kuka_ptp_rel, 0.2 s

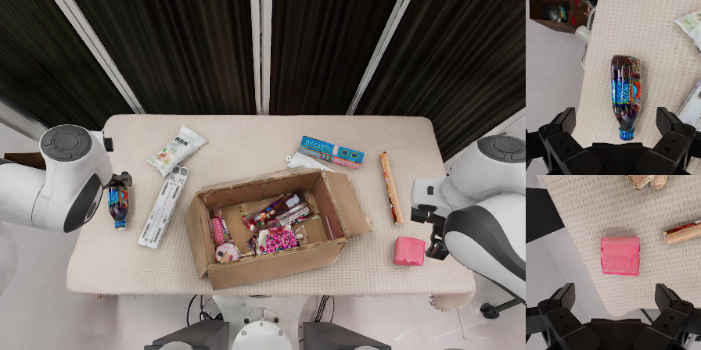R joints 55 -44 -70 -149 -51 104 -94, 329 -382 176, -23 -14 -96, 93 -32 -17, 85. L joints 38 -3 -16 -147 36 153 -67, 444 460 167, 11 35 -93, 25 -92 -31, 85. Camera 190 28 862, 40 1 -92, 2 -100 0

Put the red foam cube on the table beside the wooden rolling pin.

END
